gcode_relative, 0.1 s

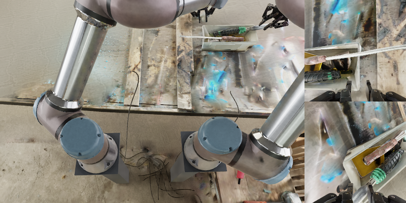R 596 -578 136, 18 32 -93, 49 79 36, 28. L 639 -277 138, -3 -27 -96, 11 96 -27, 27. Camera -178 12 840, 45 -3 -89, -3 -100 2

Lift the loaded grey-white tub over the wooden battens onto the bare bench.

T1 G91 G1 X-2.2 Y-4.5 Z-2.4 A2.1 B-0.7 C5.8 S28.0
T2 G91 G1 X0.0 Y0.0 Z0.0 A0.0 B0.0 C0.0 S27.9
